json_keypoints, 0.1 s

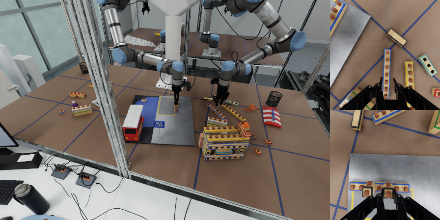R 390 138 57, 1 0 -100, 97 23 1, 32. L 348 456 82, 0 0 -100, -65 76 0, 36. Camera 1442 365 842, -75 -23 -62, -29 96 0
{"right": {"points": [389.1, 137.6, 177.1, 364.7, 132.1, 56.9, 415.0, 143.8, 57.3]}, "left": {"points": [347.9, 455.6, 201.5, 330.3, 476.7, 81.5, 366.4, 434.3, 81.6]}}

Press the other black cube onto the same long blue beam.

{"right": {"points": [388.3, 135.3, 173.2, 378.9, 133.1, 53.1, 398.8, 137.7, 53.2]}, "left": {"points": [348.0, 455.5, 201.5, 330.4, 476.7, 81.5, 366.3, 434.4, 81.6]}}
